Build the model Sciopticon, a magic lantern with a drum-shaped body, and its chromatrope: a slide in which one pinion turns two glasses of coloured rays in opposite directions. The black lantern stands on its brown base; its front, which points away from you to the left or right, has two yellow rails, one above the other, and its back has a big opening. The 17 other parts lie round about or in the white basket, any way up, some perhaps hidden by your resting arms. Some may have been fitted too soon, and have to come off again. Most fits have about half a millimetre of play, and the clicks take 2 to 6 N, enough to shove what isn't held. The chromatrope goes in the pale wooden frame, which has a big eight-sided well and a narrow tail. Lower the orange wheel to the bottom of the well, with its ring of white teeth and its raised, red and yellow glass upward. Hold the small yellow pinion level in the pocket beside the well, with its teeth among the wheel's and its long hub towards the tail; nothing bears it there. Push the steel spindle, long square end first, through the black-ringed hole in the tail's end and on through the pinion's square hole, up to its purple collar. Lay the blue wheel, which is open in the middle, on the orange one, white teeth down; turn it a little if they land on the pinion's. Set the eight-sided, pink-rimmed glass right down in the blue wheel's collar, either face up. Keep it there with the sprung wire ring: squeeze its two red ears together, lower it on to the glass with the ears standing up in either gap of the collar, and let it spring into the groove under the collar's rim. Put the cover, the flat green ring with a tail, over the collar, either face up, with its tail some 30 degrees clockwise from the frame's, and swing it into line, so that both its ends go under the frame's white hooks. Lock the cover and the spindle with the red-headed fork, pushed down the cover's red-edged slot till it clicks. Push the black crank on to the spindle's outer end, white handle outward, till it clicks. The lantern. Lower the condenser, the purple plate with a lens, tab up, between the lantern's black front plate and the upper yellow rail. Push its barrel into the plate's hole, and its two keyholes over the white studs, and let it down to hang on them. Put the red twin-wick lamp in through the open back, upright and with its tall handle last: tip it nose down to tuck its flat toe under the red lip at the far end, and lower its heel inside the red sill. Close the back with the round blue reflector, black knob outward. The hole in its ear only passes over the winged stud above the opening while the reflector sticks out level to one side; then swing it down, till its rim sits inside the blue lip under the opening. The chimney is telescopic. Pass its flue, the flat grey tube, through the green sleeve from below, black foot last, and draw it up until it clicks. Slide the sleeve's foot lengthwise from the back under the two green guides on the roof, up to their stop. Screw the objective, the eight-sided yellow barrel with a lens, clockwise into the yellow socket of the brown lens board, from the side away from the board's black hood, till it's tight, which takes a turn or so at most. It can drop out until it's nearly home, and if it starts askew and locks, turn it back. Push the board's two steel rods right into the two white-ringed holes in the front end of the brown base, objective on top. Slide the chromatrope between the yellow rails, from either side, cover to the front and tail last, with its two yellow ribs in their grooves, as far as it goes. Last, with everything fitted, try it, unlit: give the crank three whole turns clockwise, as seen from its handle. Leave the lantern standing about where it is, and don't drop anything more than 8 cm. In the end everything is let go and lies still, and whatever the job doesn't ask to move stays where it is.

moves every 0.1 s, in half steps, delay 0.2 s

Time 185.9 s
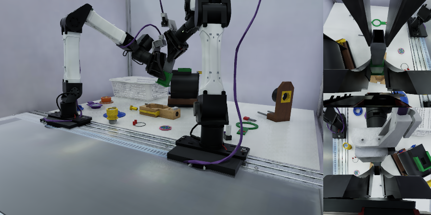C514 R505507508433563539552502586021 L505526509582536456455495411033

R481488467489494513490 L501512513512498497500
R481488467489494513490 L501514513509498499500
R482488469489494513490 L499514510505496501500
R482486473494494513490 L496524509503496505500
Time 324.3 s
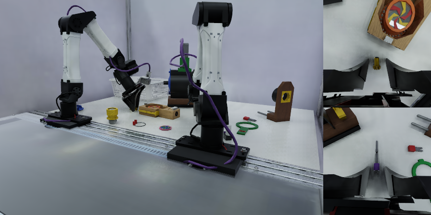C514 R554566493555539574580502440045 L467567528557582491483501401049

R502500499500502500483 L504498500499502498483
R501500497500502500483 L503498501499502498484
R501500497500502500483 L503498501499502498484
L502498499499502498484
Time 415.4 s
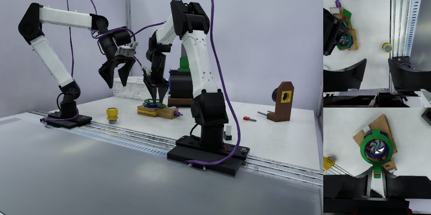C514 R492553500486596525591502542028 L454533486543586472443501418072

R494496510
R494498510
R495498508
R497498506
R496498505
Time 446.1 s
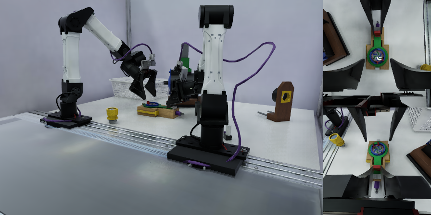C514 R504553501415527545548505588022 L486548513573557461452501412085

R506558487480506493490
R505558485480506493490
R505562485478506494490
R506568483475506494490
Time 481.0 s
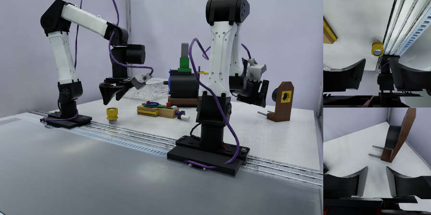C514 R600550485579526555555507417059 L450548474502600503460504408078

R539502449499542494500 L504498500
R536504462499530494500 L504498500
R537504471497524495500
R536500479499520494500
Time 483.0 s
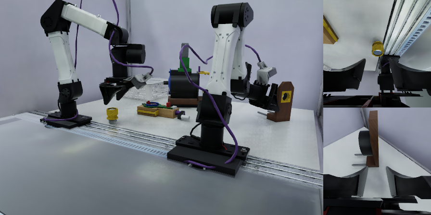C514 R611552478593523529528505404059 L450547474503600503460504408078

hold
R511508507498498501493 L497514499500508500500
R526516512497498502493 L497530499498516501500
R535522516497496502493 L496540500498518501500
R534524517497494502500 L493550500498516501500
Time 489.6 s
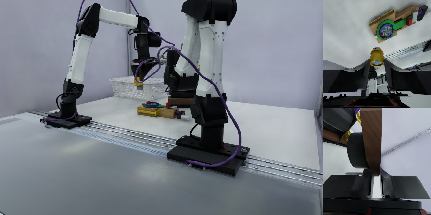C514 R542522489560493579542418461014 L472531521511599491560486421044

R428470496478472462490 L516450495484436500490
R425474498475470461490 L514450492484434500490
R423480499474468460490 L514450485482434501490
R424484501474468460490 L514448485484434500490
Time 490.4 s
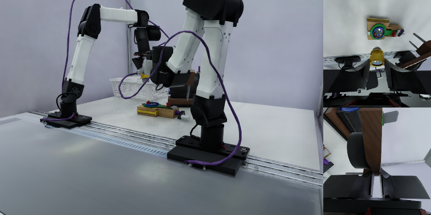C514 R519518487533499594513401495014 L478523519515598486593481469044

R439500499473466462490 L512428449487436494490
R444504496473466462490 L510424438487436494490
R455512494473466462490 L504428428484436496490
R463516492474466464490 L502436425482436497490
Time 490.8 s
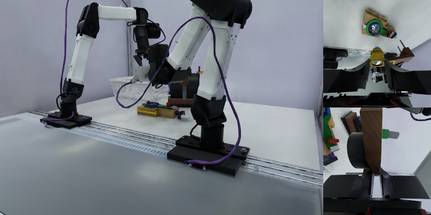C514 R512519487520508598496400509014 L480519515517597484598482494044

R471508494483476475490 L499444417480436498490
R478502494491484485490 L498448415481440500490
R485496495496490493490 L501454434485450498490
R488490495501494497490 L505460446488456495490
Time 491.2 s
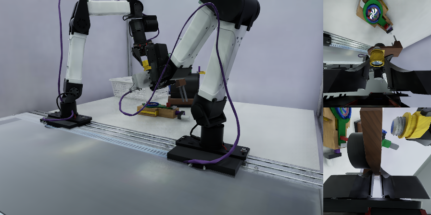C514 R508523486508519598476405521014 L481512502521596482596483523044

R491486496 L505472457491460496490
R492484495504496502490 L504480460492466495490
R494484497505498504490 L505478465494472494490
R497486499 L507482480498478492490
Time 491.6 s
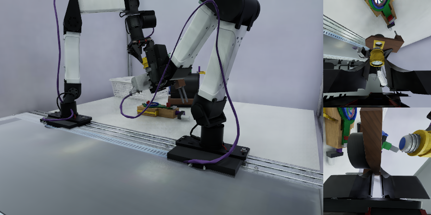C514 R506524486506522597472407522014 L481509492523595480591487540044

R500492500 L508488493500482493490
R500496500 L507496500502486492490
R500496500 L508498502502490492490
R500496500 L508496502504492491490
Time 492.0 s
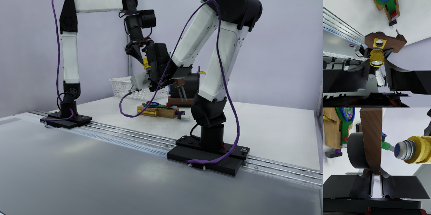C514 R506523486505521598472406521014 L482510488524595479588488547044

R501496502 L507494500504492491490
R501496502 L505488501504494491490
R501496502 L502484503504494491490
R501496502 L500478504504494491490
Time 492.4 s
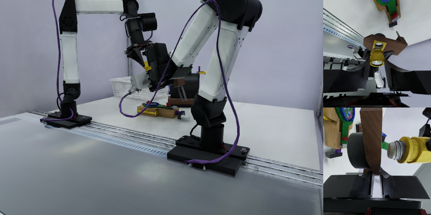C514 R506523486505521598472406521014 L483513488524595479587489548044

R501496502 L500478504505494492490
R501496502 L498478504505494492490
L498478504505494492490
L498480504505496492490
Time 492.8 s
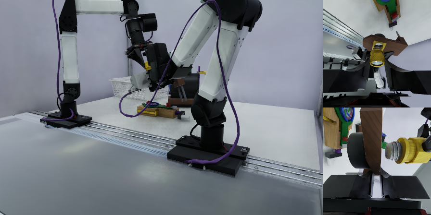C514 R506522486505520598473406521014 L484513488524595479587489548044

L499486503504496495490
L502496503
L504502502
L504502502
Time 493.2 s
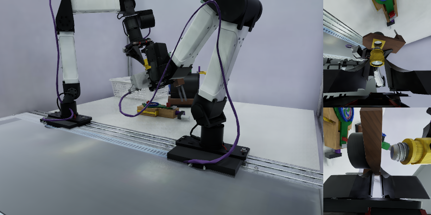C514 R506522486505520598473406520014 L483510488528594481585485550044

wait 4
L504508500499502498490
L506514499
L507520500498502497490
L505526497
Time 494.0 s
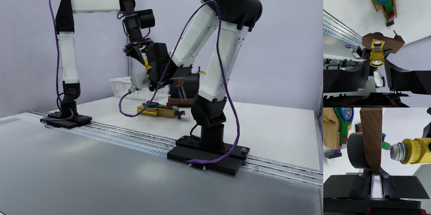C514 R506522486505520598473406520014 L484510488529594483585484551044

L502520496
L503516498497500495490
L504516495497502495490
L501514495497502495490
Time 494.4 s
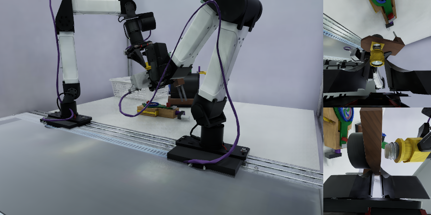C514 R506522486505520598473406520014 L485513489529594483585483551044

L500502496497502495490
L499496494497502495490
L496496493
L496496493
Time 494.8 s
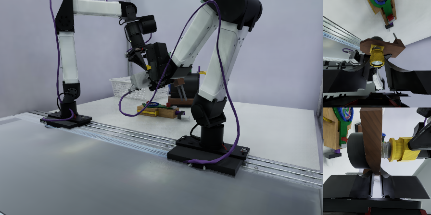C514 R506522486505520598473406520014 L485516489529594483585483551044

L494496494
L494496494
L495496496
L498498497
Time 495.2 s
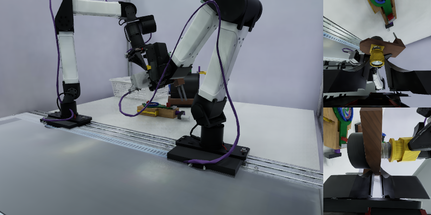C514 R506522486505520598473406520014 L485516488530594482584482551044

hold
hold
hold
L501504502
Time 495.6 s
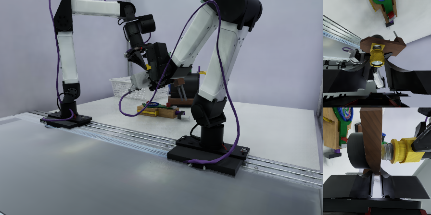C514 R506522486505520598473406520014 L485515488531593481584482550044

L503506501
L504508500499500503490
L504510500
L505514501499500505490
L507516500499500505490
L509520499498500508490
L509522499498502508490
L509522499498502508490
L507516500499500505490
L507512500
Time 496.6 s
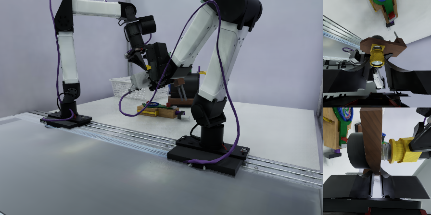C514 R506522486505520598473406520014 L485516488530593481585483550044

L507512500
L506512499
L504510500
L504508500
L503504501
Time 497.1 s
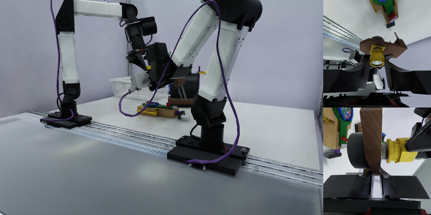C514 R506522486505520598473406520014 L486517488529594480585484550044

hold
hold
hold
L501500502506516499490
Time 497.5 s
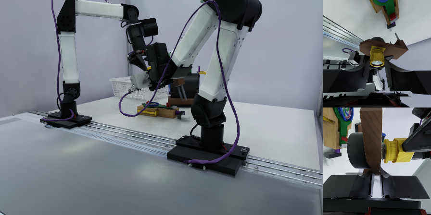C514 R506522486505520598473406520014 L486518487528594480585485550044

L503500501511530496490
L505500501515544494490
L505498501517552490490
R500494500 L504494502519556489490
R500494500 L503494501521558488490
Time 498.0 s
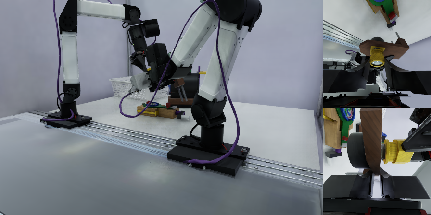C514 R506523486505521598472407522014 L487519487527594480590483539044

R498492501 L503494501520558486490
R498492501 L503494501520558486490
R497494499 L503494501520558486490
R498494501 L503492501521560488490
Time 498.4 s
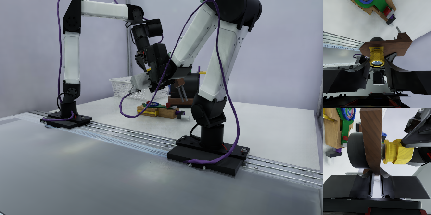C514 R506523486506521598471407522014 L487520488526594480596476514044

R500494500 L503492501521560488490
R500494500 L503494501521560488490
R500494500 L502494499520560486490
R497494499 L502494499520558486490
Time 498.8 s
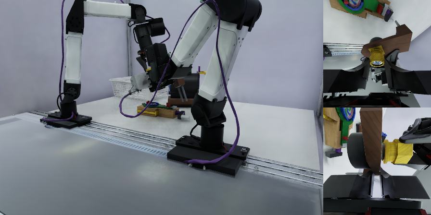C514 R506523486506521598472407521014 L488519488526595481595471487044

R500496500 L502494499518558487490
R500496500 L502494499519558489490
L503496498519560489490
L503496498519560489490
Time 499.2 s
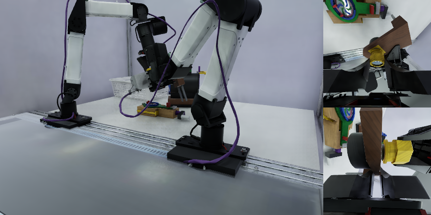C514 R506523486505520598472406521014 L488519488527594482586467461044

L503496498519560489490
L503496498519560489490
L502496496518560487490
L502496496518560487490
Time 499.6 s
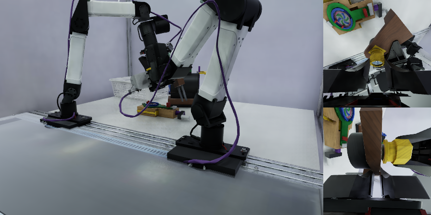C514 R506522486505520598472406521014 L489519487527595482571468437044

L502498496518558487490
L503498498518558487490
L502498496518558487490
L503498498519560489490
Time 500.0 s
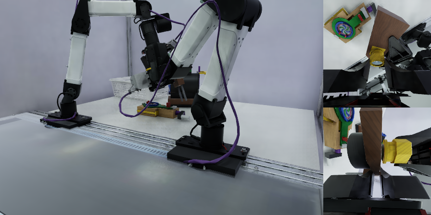C514 R506522486505520598472406521014 L489519487528594483550470418044

L505498497519560489490
L503498498519560489490
L502500496519560489490
L502500496517558490490
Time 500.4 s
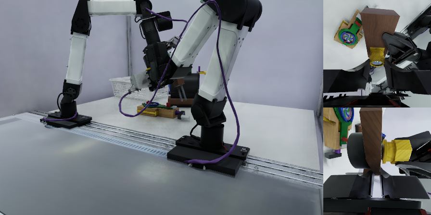C514 R505522486504520598473406520014 L489518486529594483525476406044

L502500496519558489490
L502498496518558487490
L501498497518560487490
L501498497518560487490
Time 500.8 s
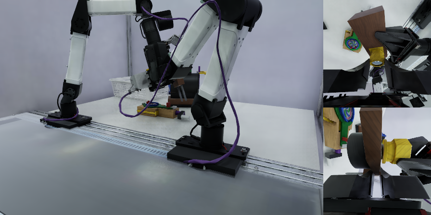C514 R506522486504520598472406521014 L490519486529594483499483401044

L501496497518560487490
L498496497518560487490
R498496501 L496496498518560487490
R498496501 L496496498518560487490
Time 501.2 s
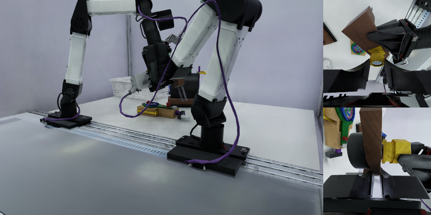C514 R506523486505520598472406521014 L490519485529594483472491404044

R498496501 L494496497517560485490
R498496501 L494496497519560484490
R498496501 L494496497519560484490
R498496501 L495496499519558484490
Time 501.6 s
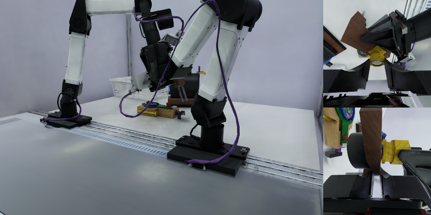C514 R506523486505520598472406521014 L490519485529594482448500415044

L495498499518558487490
L495500499518558487490
L495500499518558487490
L493500500518560487490
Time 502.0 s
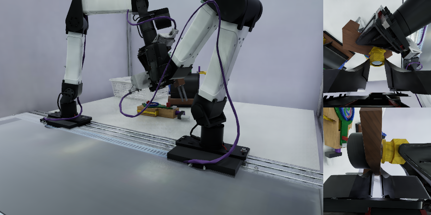C514 R506522486505520598473406521014 L490519484530594482428510431044

L493500500518560487490
L493500500520560486490
L493500500520558486490
L493500500518558487490
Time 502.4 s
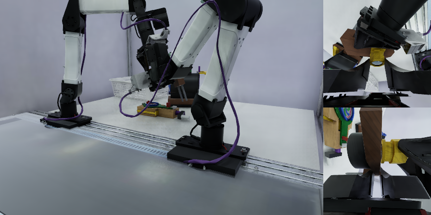C514 R506522486505520598473406521014 L489519484530593481413519454044

L494500501518558487490
L494500501518560487490
L494502501520560486490
L495500503520560486490
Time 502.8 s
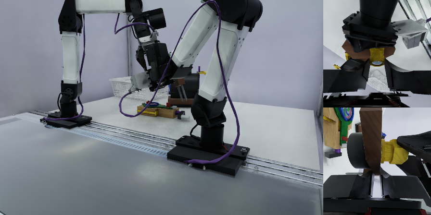C514 R506522486505520598473406520014 L489519483531593481406527479044

L493502504520558486490
L494502506521558488490
L496500505515544491490
L496500505510528494490
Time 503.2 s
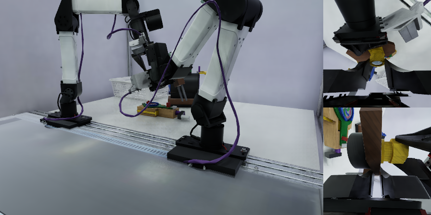C514 R506522486505520598473406520014 L488519483531593480405532504044

L495500503505516497490
L495500503502508496490
L495500503501506497490
L494500501
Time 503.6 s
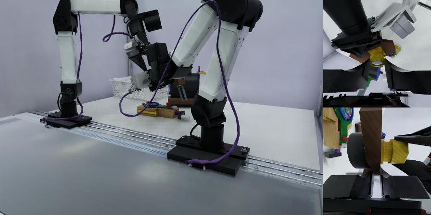C514 R506522486505520598473406520014 L488519483530593480408534521044

L496500500
L496500500
hold
hold
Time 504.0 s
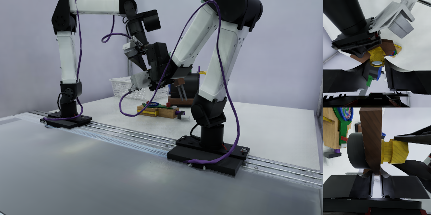C514 R506522486505520598473406520014 L488519483531593480410535524044

hold
L498502501498498501519
L498502501498498501519
L498500501499498503518
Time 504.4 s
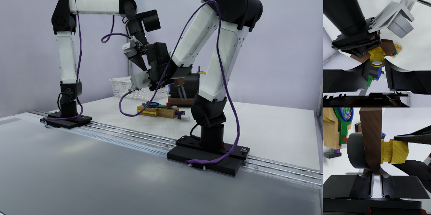C514 R506522486505520598473406520014 L488519483531593480410536525044

R502508496
R504516495495500496490 L501496502
R504518495495500496490 L501496502
R505516497495500496490 L501496502
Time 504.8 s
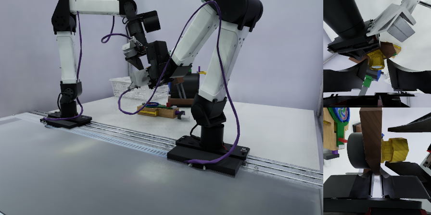C514 R505520486504518598475405519014 L487520483531593479410535524062

R504516495495500496490 L503494501497484502500
R504516495495500496490 L502494499492468507500
R502516496495500496490 L503492498487456510500
R504516495495500496490 L505496497486448511500
R503514498495500496490 L502498496485446514500
R503510498 L501500495483444515500
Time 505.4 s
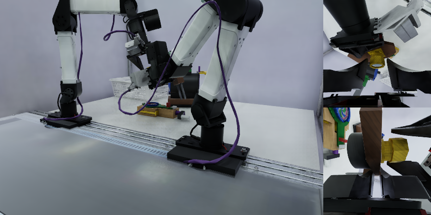C514 R505520486504518598474405519014 L488519484532593480407534511062

R502506499 L502498496483442515500
L502500496483442515500
L500500496483442515500
L500500496484442512500
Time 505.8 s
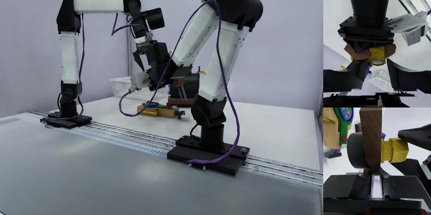C514 R506522486505520598473406521014 L489518484531593480405528484062

L501500497484442512500
L502498499484442512500
L504498500482442513500
L504498502482442513500
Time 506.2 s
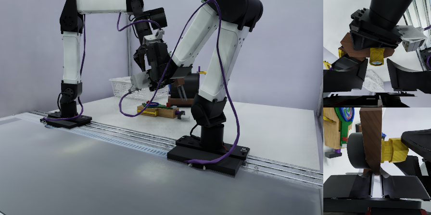C514 R506522486505520598473406521014 L489519483531593481412521458062

L504500502482442513500
L503500501482442513500
L503498498482442513500
L503498498481442511500
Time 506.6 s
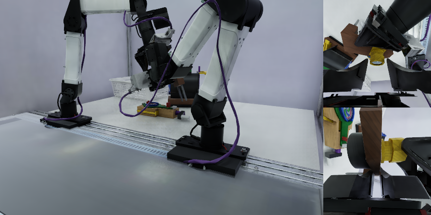C514 R506522486505520598473406521014 L489519484530594482425512435062

L503498498481442511500
L504498500481442511500
L506498499481442511500
L506498499481442511500
